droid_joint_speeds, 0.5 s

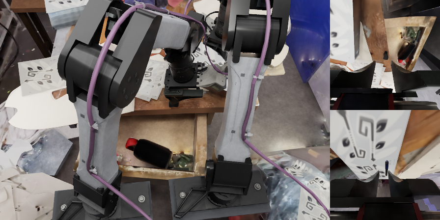R joints -12 131 100 -60 0 -68, 402 -251 61, -2 0 -100, 84 -55 -1, 28. L joints -35 113 71 -43 11 68, 290 -69 57, -4 -21 -98, -97 24 -1, 50. Camera -116 3 699, 48 -5 -87, -10 -99 0

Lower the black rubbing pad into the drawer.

[0.00, 0.00, 0.00, 0.00, 0.00, 0.00, 0.68, 0.00, 0.12, -0.09, 0.21, -0.01, 0.00, 0.43]
